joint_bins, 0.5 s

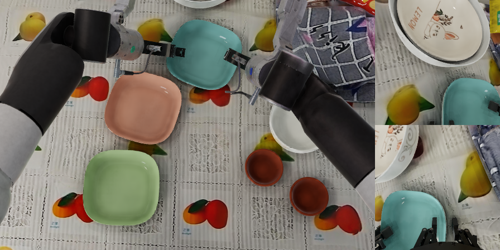R joints 54 28 -69 -68 121 18 -45, 592 -110 27, 51 21 -83, -28 -88 -39, 25. L joints -64 11 73 -35 -90 48 0, 607 35 28, 31 -46 -83, -26 -88 39, 25. Camera 172 -17 981, 28 1 -96, 3 -100 0

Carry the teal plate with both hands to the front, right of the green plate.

128 128 128 127 128 128 128 82 128 128 128 128 128 128 128 82
